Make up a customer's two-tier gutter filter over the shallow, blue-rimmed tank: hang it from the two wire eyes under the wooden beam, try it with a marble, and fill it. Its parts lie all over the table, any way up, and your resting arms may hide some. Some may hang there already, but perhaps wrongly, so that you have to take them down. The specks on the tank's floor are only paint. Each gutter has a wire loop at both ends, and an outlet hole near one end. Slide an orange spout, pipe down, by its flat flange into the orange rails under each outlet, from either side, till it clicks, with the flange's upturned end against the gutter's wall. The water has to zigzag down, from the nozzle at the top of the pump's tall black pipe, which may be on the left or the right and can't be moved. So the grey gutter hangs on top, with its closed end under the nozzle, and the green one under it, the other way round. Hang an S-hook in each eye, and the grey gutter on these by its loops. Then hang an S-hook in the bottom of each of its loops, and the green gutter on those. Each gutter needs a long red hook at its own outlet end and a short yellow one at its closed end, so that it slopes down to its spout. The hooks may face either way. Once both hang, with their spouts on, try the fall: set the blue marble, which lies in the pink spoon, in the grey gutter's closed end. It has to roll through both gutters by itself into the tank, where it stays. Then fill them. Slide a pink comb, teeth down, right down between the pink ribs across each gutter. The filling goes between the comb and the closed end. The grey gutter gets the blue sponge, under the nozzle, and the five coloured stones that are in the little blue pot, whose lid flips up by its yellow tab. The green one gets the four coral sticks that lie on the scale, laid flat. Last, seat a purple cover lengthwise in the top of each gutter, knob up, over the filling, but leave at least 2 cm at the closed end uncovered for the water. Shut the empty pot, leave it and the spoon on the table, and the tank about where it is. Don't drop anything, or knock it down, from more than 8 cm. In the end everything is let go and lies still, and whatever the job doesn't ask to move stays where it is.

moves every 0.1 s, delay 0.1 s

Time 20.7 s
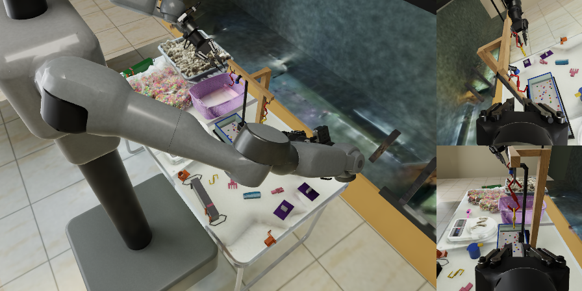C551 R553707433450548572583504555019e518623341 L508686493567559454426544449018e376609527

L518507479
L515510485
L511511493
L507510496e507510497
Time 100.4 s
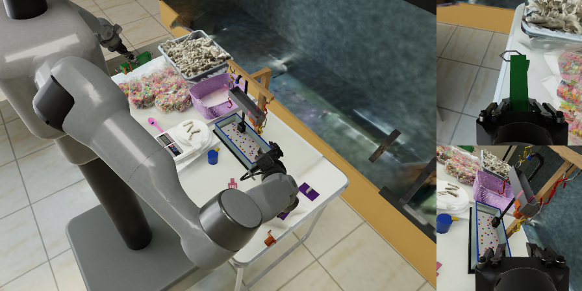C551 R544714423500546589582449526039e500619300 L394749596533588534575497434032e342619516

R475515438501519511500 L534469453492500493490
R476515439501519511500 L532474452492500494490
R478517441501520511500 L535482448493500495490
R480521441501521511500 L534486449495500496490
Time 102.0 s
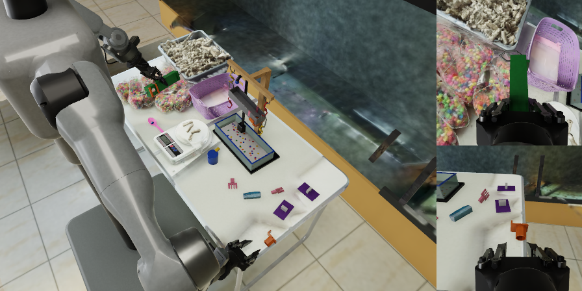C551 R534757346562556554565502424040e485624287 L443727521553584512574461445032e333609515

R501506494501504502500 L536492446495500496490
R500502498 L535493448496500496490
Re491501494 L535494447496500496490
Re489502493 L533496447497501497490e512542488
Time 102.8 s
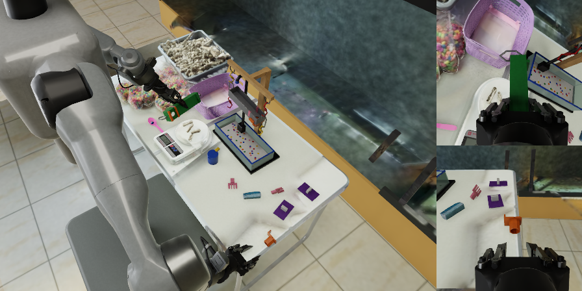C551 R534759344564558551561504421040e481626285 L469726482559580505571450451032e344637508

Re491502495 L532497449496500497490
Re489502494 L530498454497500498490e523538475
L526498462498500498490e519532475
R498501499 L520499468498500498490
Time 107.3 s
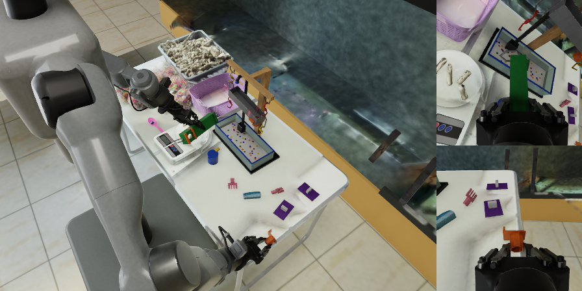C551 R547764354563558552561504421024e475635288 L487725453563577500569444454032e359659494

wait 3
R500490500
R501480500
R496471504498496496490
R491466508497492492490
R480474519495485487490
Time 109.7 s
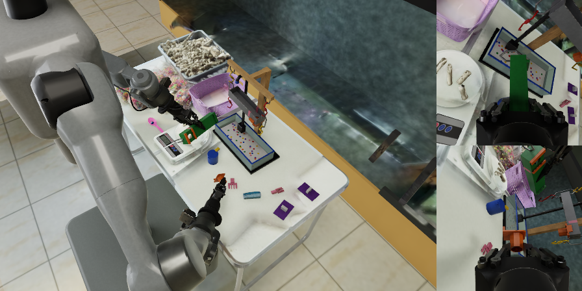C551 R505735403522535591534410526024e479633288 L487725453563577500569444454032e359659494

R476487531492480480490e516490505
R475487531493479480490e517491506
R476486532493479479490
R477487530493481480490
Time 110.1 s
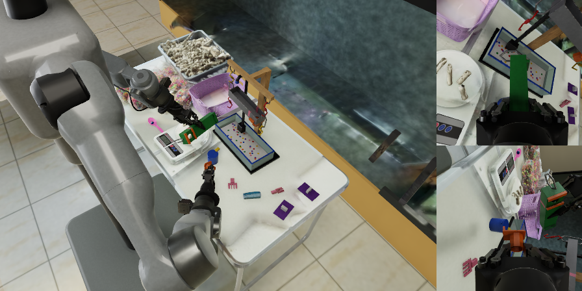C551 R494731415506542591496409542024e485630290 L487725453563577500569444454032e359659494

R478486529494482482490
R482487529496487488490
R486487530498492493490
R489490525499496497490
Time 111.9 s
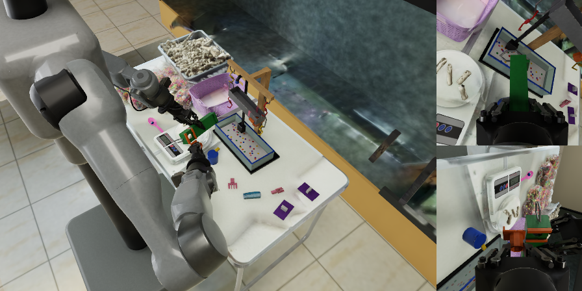C551 R482723434496549587466418545024e489631295 L487725453563577500569444454032e359659494

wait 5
R500500499
R500499499499500501490
R499497500
R499496501
R500495502
R500494503
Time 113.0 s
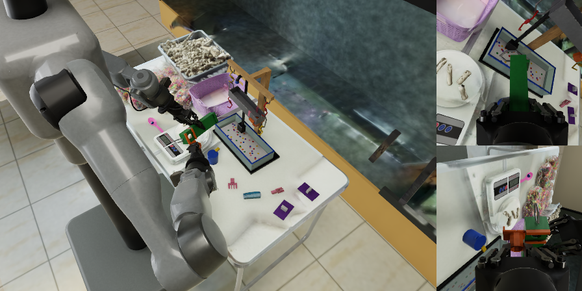C551 R481723433496550586467418546024e489631294 L487725453563577500569444454032e359659494

R499492504
R498490505
R498490506
R500500500500500500490
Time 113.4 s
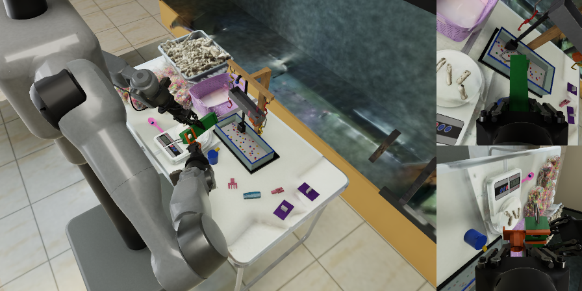C551 R481722433496552585467419548025e489630294 L487725453563577500569444454032e359659494

hold
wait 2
R502500501
R504501500502500500490
R503501500
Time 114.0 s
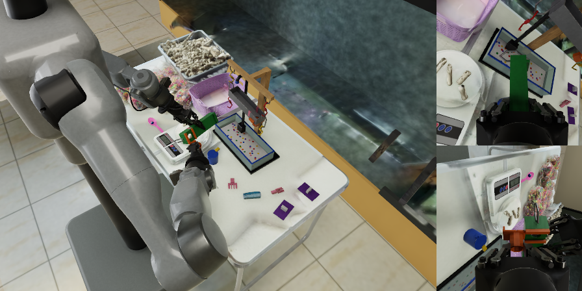C551 R482722433496551586467418547025e489630294 L487725453563577500569444454032e359659494

R502502499
hold
hold
R499500501
R498499502
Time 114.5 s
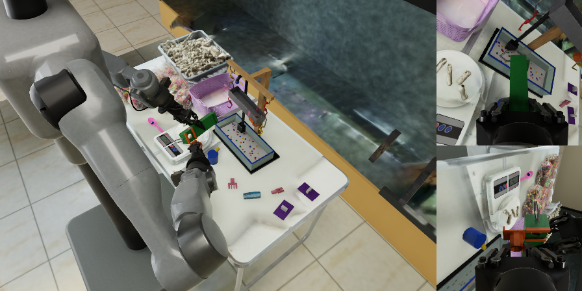C551 R482722433496550586467418546025e489631294 L487725453563577500569444454032e359659494

R497497503
R497495503
R497494503
R497492504
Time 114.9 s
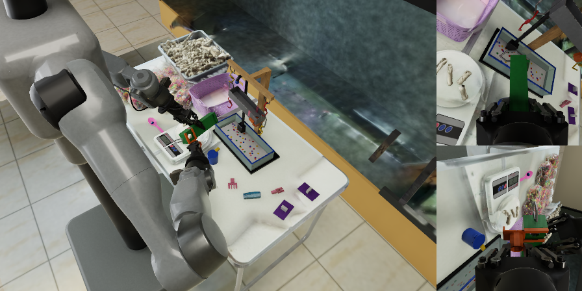C551 R482721434497550586467418547025e489631294 L487725454563578500569444454032e359659494

R498494503
R498494503
R498494503
R498494503
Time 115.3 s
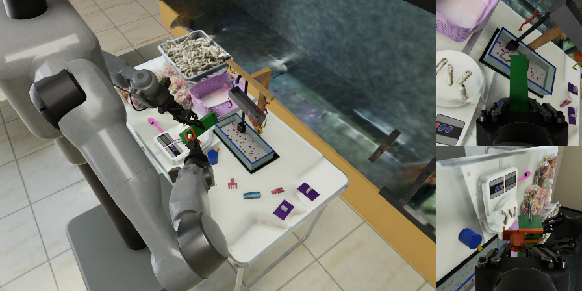C551 R481720435497550586467418547025e489630294 L486725454563578500569444454032e359659494

R498493503
R497493503
R497493503
R498494504
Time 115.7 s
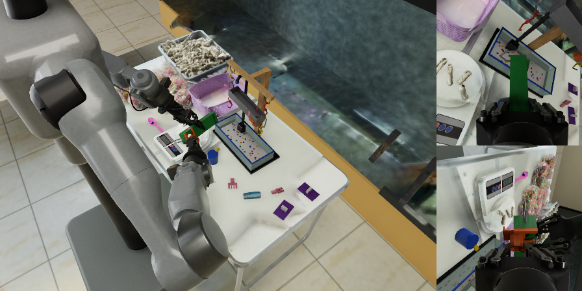C551 R480717436497550586467418547025e489630294 L487725454563578500569444454032e359659494

R497493504
R497493504
R496491505
R496491505
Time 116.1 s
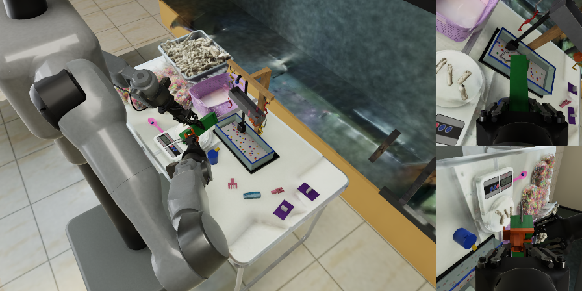C551 R479716437497551586467418547025e489630294 L487725454563577500569444454032e359659494

R496492504
R498495503
R499497502
R499498501
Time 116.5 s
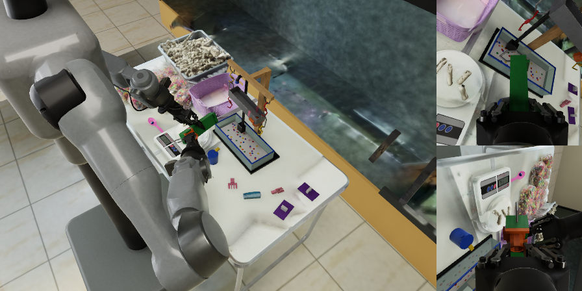C551 R478714438497550586467418547025e489630294 L487725454563577500569444454032e359659494

R499498501
R499498501
R499498501
R499498501
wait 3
R500500500500500500514
R500500500500500500509
R500500500500500500507
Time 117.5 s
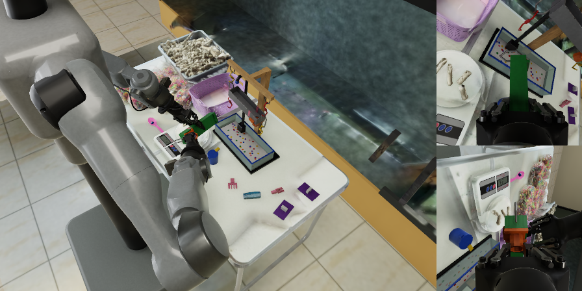C551 R478714438496550586467418546028e489629294 L487725453563577500569444454032e359659494

hold
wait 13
R500495493 L502501500506502500490
R501491485 L503502500511505499490
R502488477499502503500 L504502496518509498490
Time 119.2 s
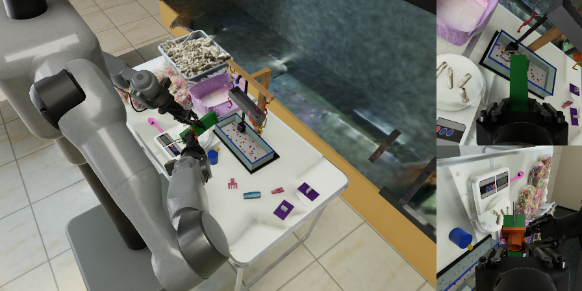C551 R479713436497550586466418547033e489628293 L487725454564577503568446450032e360659494

R502485474499503505500 L503505498525511498490
R507490486499508513500 L504506494528513498490
R513500496497514520500 L506505494529513498490
R514502505497516523500 L506506495528513498490
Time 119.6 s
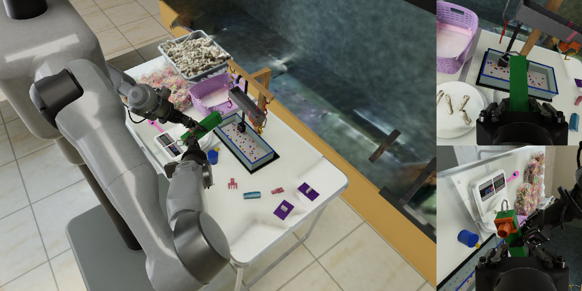C551 R482709430498552585483416551033e489620289 L490726453569570520556467424032e366662493

R513502508498516524500 L505506496528513498490e513508490
R513502510498516524500 L506506499529513498490e512508490
R514503510498516523500 L506507497529512499490
R515501511498516523500 L509507499529513499490
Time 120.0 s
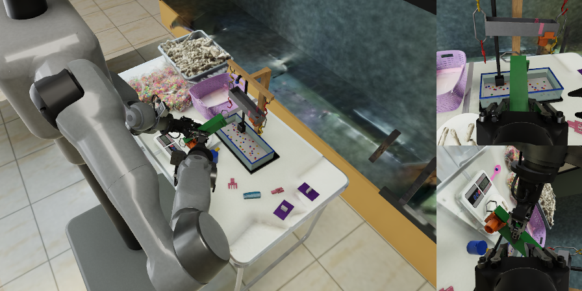C551 R488711432499555583526420554033e489622290 L493726452576556533539501408032e373665489

R516501510498516524500 L513505502529513498490
R517500511498516523500 L515505507530512497490
R518501511498517523500 L517506507530513497490e516503495
R517501511498517523500 L520506509530513498490e516501496
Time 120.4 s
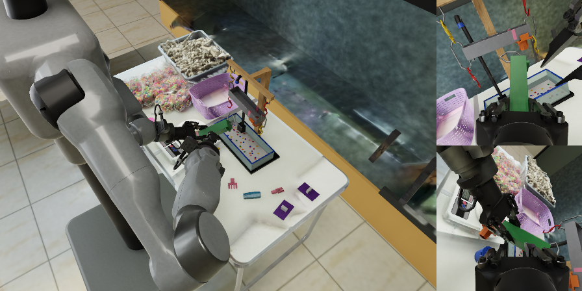C551 R494713435499559581564438546033e489626292 L499727452585537538523538411032e381666488

R517501511498516523500 L521507512530512498490
R517501511498516523500e505509510 L526505512530512497490
R518501511498517523500e505509510 L527505514530512498490
R516501510498516522500 L528505515530512498490
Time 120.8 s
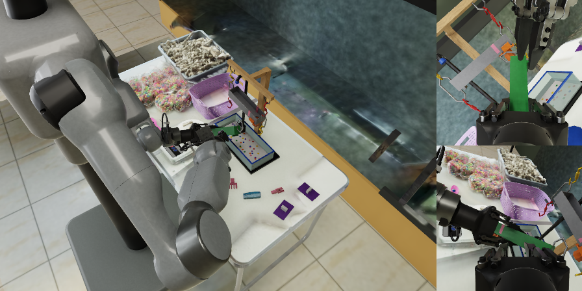C551 R500715438497562579590467529033e490630295 L508729455592519533510572431032e389665487

R515501510498515521500 L529504515530513497490
R514500509499512517500 L528505515530512497490
R512499508499510514500 L526504516529511497490e521496497
R509500505499507510500 L522504513524510498490e516497496
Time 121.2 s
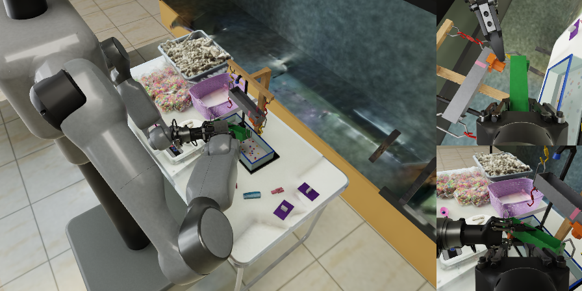C551 R505716441495563577599495511033e490634298 L520730458598503520504593464032e400663487

R507499505500505507500 L518504514520507499490
R504500503500503504500 L514502510515505499490
R501499502 L511500506511504499490
L505500503506502499490
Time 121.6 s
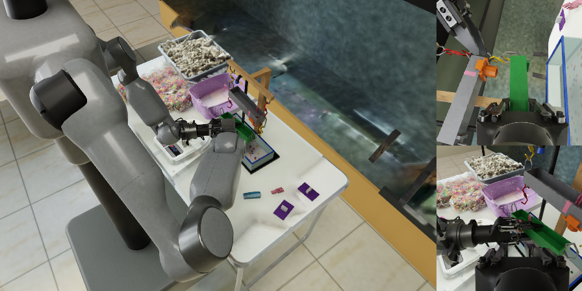C551 R507717442494563577600505505033e490636300 L526731462599498510503599488032e406661486

L502500502
hold
hold
hold
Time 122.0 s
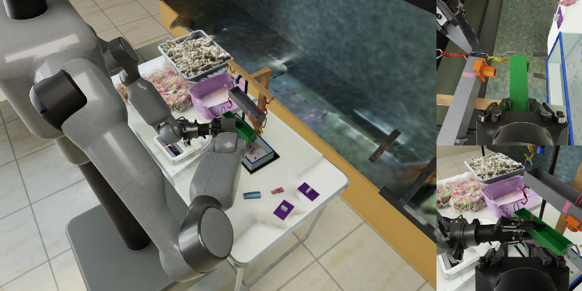C551 R508717442494563577600505504033e490636300 L527731462600497509504600492032e407661485

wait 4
L503498500500502500490
L507496500501503500490
L509495503
L509496505
L508499504
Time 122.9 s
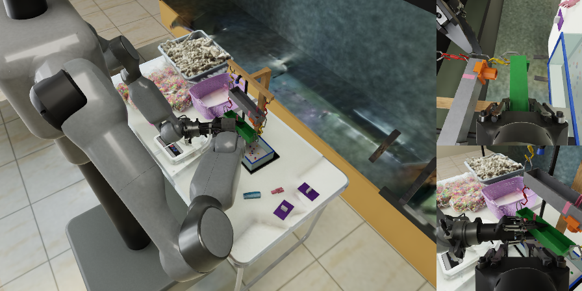C551 R508716442494563577600505504033e490636300 L529731462600497506504600492032e408660486

L508499504
L506501505
L505503505
L505504505
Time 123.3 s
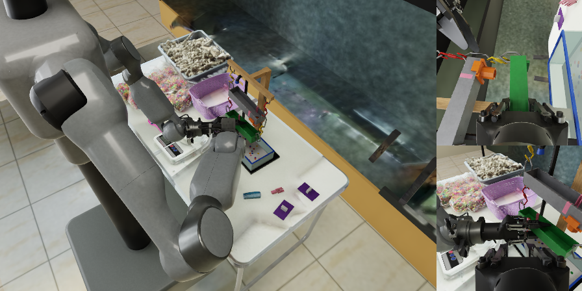C551 R508716442494563577600504504033e490636300 L531731463600497506504600492032e409660485

L504505504
L503506504e498506492
L503506504e497506491
L502507505
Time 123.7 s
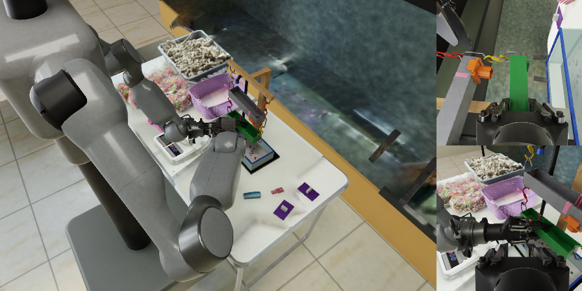C551 R508716442494563577600504504033e490636300 L533733464600496505504600492032e410662482

L502506504
L502503502
L501501502
hold
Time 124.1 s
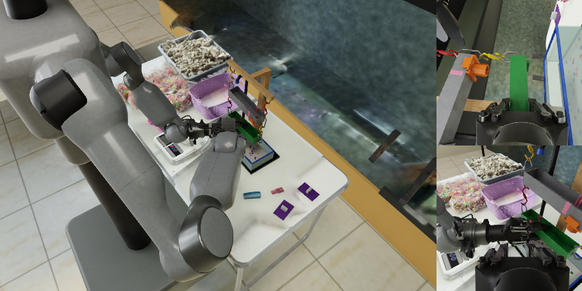C551 R508716442494563577600504504033e490636300 L533735464600497506504600492032e410663480

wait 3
L500500501500500500514
L500500500500500500513
L500500500500500500512
hold
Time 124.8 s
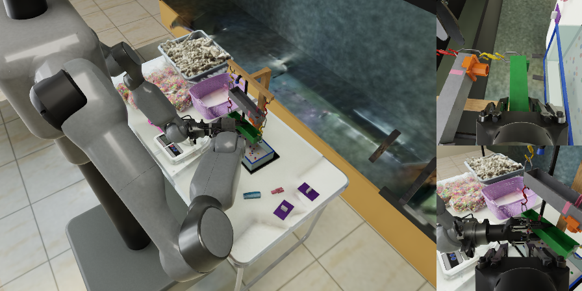C551 R508716442494563577600505504033e490636300 L534735465600496506504600492042e410663480

hold
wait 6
L491501500
L482501500
L474502500
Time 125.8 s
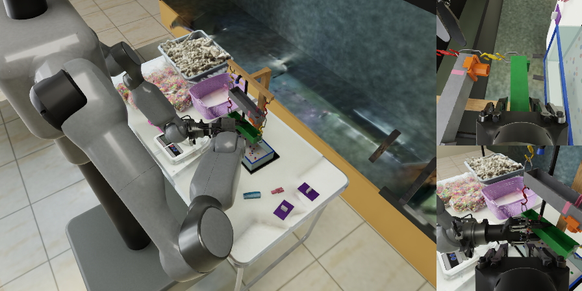C551 R508716442494563577600505504033e490636300 L532734465600496506504600493044e409663481

L472502498
L469501496
L468501497499501501500
L461500505495499508478
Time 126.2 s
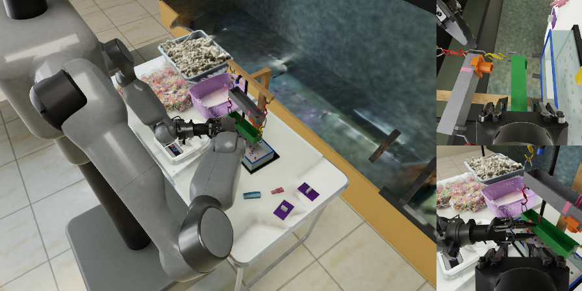C551 R508716442494563577600505504033e490636300 L521735465600497506504600493044e401662487

L455497511492497513478e455480543
L451492515489496517484e449471547
L451488515487495518500
L451486515486495519500
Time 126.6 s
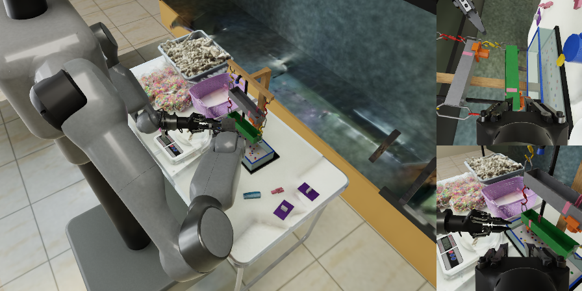C551 R508716442494563577600505504033e490636300 L501736472598519511484597482023e385653502

L452486515486495519500
L451489515487495519500
L450492516487495519500
L450495517487495519500e458460516
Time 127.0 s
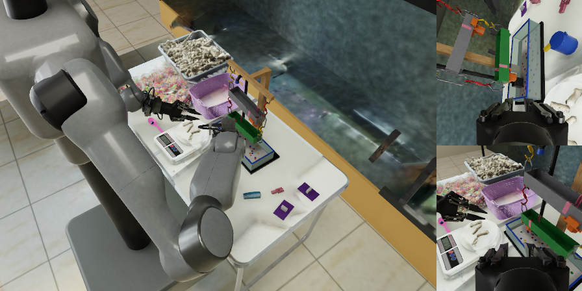C551 R507716442494563577600505504033e490636300 L480734480587548512459583462023e368637515

L450498518488496519500e460461511
L451502519488495519500
L452505520488495519500
L454508520489495518500
